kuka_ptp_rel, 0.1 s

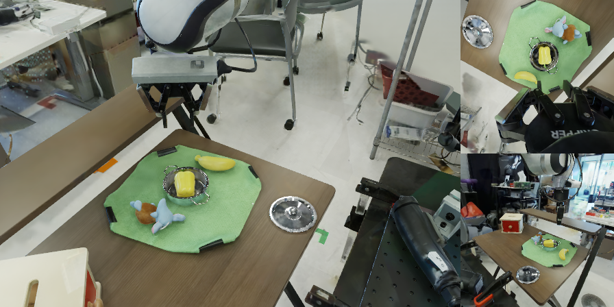R joints -4 47 2 -83 -4 132 52, 728 -31 170, 2 -1 -100, 79 61 1, 50. Camera 300 456 620, 41 -65 -64, -85 -53 0

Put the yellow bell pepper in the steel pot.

PTP_REL {A1 -0.02, A2 0.08, A3 0.00, A4 0.10, A5 0.00, A6 -0.04, A7 -0.02}
GRIP(50.3)
